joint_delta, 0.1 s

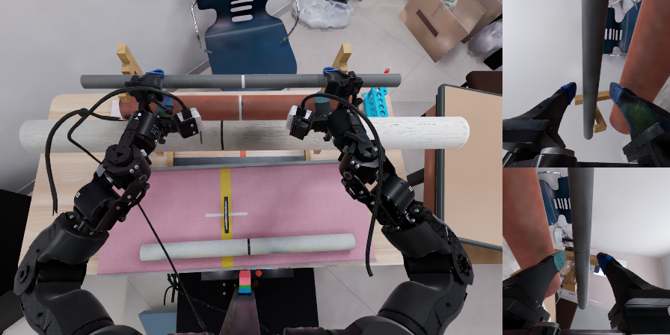R joints 50 48 -45 100 -16 27 -33, 457 -170 372, 95 13 -27, 27 0 96, 54. L joints -48 -46 44 99 17 -27 34, 458 155 369, 95 -15 -26, -26 0 -97, 54. Camera 145 -3 833, 29 -3 -96, -3 -100 2

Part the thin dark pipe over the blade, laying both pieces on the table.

R507488492478487494517496 L489514506477510502492496
